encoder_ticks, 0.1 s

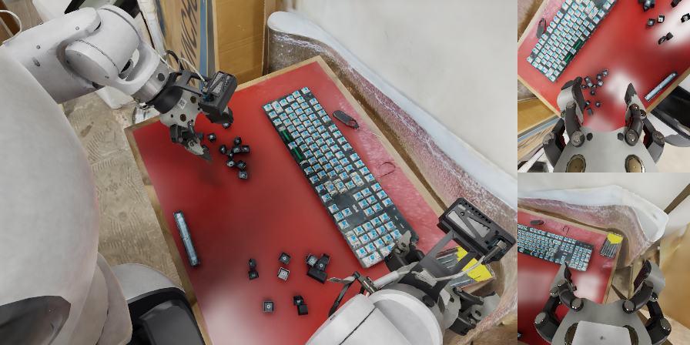R joints -88 -79 93 -127 -77 -4 63, 463 -244 199, 82 12 -56, 15 -99 2, 121. L joints 103 -67 -87 -131 65 -37 -63, 318 155 127, 44 -47 -76, -80 -59 -11, 71. Camera 166 -239 713, 27 43 -86, 85 -53 0
1046,1147,3101,608,1168,2006,2767,121,3218,1289,1061,557,2786,1632,1330,71

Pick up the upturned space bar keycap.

1046,1147,3101,608,1168,2006,2767,121,3215,1313,1100,560,2782,1587,1318,61
